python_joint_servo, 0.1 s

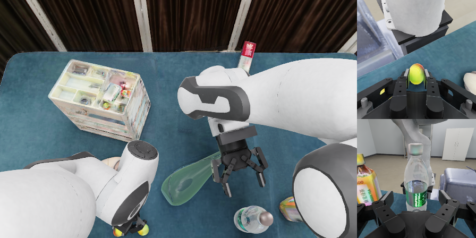R joints -3 30 20 -119 -6 72 142, 267 -175 149, -92 -30 -26, -32 95 1, 85. L joints -27 1 0 -167 0 134 136, 160 167 34, -50 26 -83, 47 88 0, 25. Camera 176 -3 860, 37 2 -93, 4 -100 0
right.servo_j([-0.053, 0.524, 0.354, -2.074, -0.109, 1.252, 2.472])
right.gripper.move(0.085)
left.servo_j([-0.480, 0.023, -0.002, -2.909, 0.000, 2.339, 2.365])
left.gripper.move(0.025)

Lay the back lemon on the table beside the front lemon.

left.servo_j([-0.481, 0.036, -0.004, -2.906, -0.001, 2.350, 2.362])
left.gripper.move(0.044)
